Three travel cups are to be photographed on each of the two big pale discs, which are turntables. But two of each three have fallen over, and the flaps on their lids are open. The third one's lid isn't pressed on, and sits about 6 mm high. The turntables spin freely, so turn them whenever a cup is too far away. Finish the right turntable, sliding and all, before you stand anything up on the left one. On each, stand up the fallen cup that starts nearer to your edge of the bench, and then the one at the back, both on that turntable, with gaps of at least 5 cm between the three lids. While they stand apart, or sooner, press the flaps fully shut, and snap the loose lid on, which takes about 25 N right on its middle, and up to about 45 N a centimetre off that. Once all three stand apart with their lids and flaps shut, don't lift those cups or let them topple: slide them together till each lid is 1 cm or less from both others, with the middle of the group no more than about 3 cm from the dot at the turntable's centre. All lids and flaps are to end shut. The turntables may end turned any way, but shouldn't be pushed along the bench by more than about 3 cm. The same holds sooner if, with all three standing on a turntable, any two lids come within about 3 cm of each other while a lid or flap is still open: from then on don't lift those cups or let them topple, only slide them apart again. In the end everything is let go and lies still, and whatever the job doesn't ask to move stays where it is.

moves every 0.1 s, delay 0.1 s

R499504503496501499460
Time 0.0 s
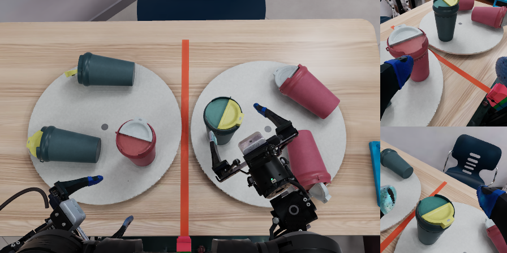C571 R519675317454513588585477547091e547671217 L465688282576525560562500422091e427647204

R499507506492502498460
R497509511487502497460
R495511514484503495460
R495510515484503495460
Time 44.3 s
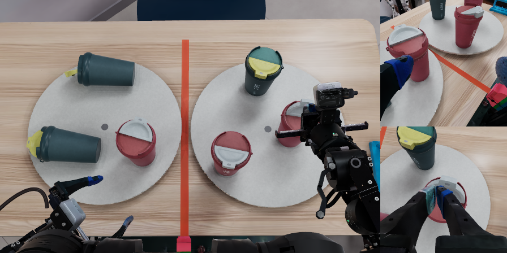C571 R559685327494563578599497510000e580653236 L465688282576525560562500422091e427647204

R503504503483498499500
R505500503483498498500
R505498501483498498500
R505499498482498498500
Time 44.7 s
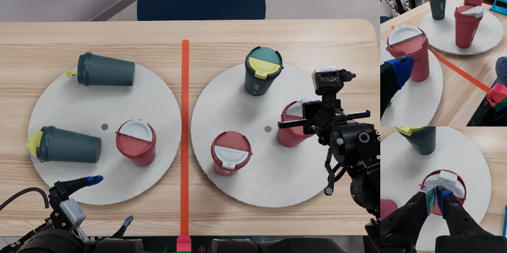C571 R560687327492579560599499514000e582651245 L465688282576525560562500422091e427647204

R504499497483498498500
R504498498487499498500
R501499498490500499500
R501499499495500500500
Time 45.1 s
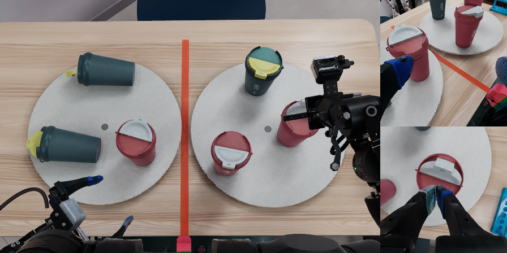C571 R561687325494591541599499516000e582651253 L465688282576525560562500422091e427647204

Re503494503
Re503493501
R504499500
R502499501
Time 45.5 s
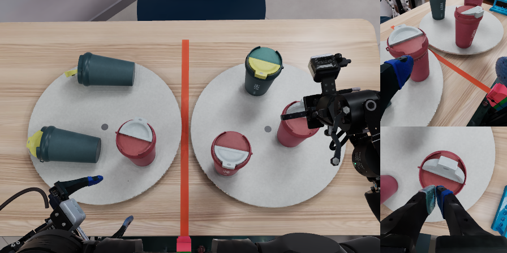C571 R560688325493592538598501518000e582650255 L465688282576525560562500422091e427647204

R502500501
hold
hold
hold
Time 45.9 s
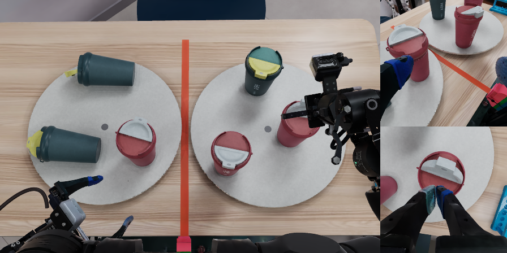C571 R561687325493592538599501517000e582650255 L465688282576525560562500422091e427647204

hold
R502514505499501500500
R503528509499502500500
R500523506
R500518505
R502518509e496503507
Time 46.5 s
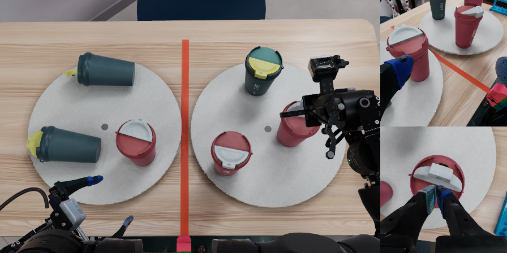C571 R562695328494592538599501514000e580652256 L465688282576525560562500422091e427647204

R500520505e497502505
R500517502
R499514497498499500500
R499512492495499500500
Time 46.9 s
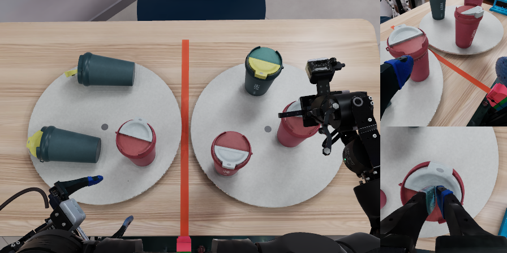C571 R563701330494592538599501514000e579653257 L465688282576525560562500422091e427647204

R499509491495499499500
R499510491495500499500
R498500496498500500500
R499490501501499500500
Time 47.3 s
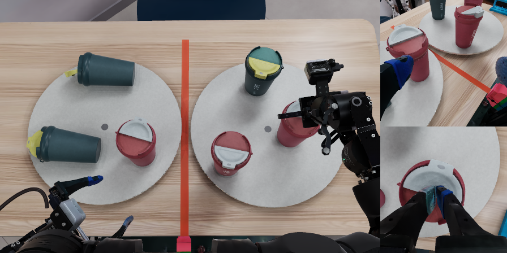C571 R563702330494593537599500515000e579653258 L465688282576525560562500422091e427647204

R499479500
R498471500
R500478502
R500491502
